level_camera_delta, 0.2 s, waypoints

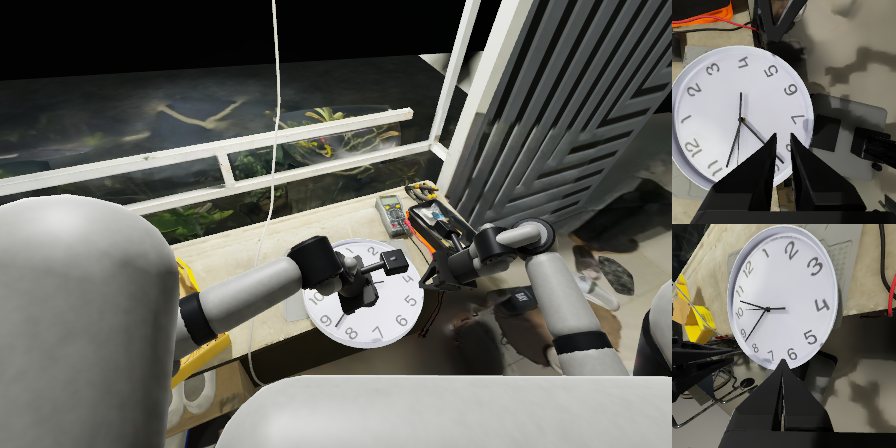R 202 559 359, -53 83 16, 84 50 18, 0. L 82 562 320, 46 88 11, 23 0 -97, 16. Base. Camera 684, 2 72 69, 100 -2 0

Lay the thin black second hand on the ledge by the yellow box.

R501499500501500500500 L501499500500500500501 B519501494
